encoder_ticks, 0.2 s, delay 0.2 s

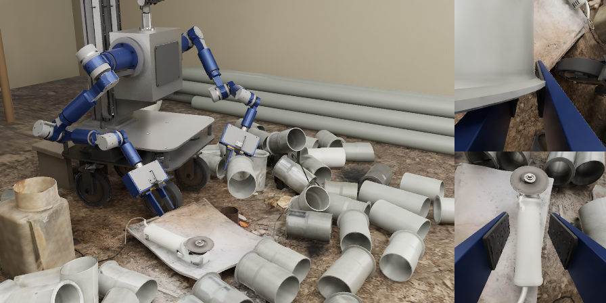R joints -140 82 121 -141 27 56 2, 288 -443 218, 63 -16 -76, -23 -97 1, 44. L joints -124 -104 146 -62 -49 76 12, 376 -49 237, -23 -50 -83, -85 -32 43, 14. Camera 999 -1733 967, -33 88 -34, 94 35 0
454,2979,3423,443,2350,2685,2073,44,639,859,3709,1348,1486,2912,2184,14

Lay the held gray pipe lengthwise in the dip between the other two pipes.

452,2993,3426,447,2354,2679,2057,43,628,858,3700,1342,1509,2952,2269,0
